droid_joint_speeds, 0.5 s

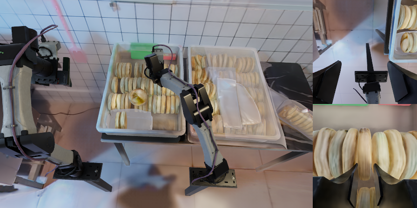R joints 33 137 110 -12 26 18, 551 -28 74, 82 1 -57, 3 -100 2, 26. L joints 11 85 111 -88 6 10, 273 353 316, 47 -1 -88, -1 -100 0, 87. Camera -159 -44 922, 51 1 -86, 4 -100 2

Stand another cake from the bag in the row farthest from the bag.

[0.02, -0.14, 0.13, -0.28, 0.02, 0.01, 0.70, 0.00, 0.00, 0.00, 0.00, 0.00, 0.00, 0.00]
